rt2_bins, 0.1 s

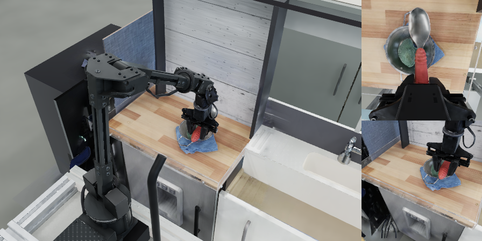R 295 -35 78, 2 8 -100, 7 -99 -8, 24. Camera -265 -367 708, 61 42 -67, 57 -82 0

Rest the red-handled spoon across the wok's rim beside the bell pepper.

0 128 128 128 128 128 128 255
